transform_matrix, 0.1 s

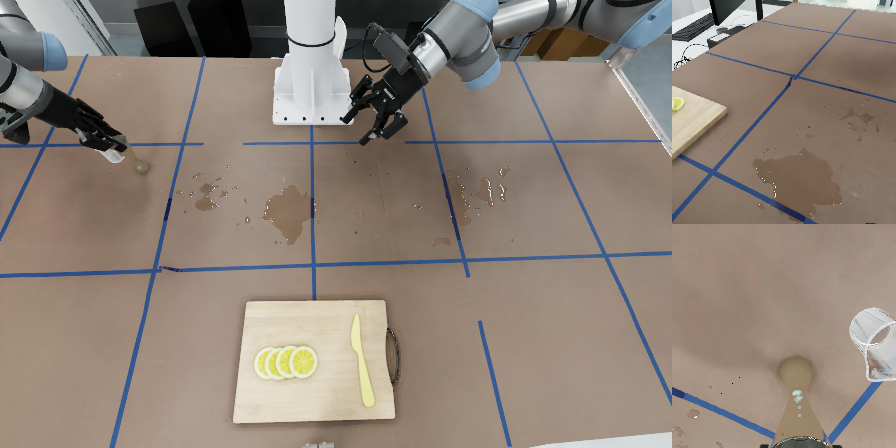R 286 -494 117, -15 31 -94, -89 -46 0, 46. L 362 93 226, 34 -68 -65, -89 -45 0, 69. Camera 804 5 704, -41 7 -91, 6 100 5
right matrix: 0.430 -0.890 -0.152 0.286 -0.835 -0.456 0.307 -0.494 -0.343 -0.005 -0.939 0.117; gripper: 0.046
left matrix: 0.292 -0.892 0.345 0.362 -0.576 -0.452 -0.681 0.093 0.763 0.000 -0.646 0.226; gripper: 0.069

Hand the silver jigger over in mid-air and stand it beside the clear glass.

right matrix: 0.431 -0.889 -0.152 0.286 -0.835 -0.457 0.307 -0.494 -0.343 -0.005 -0.939 0.117; gripper: 0.012
left matrix: 0.292 -0.892 0.345 0.362 -0.577 -0.452 -0.680 0.093 0.763 0.000 -0.646 0.227
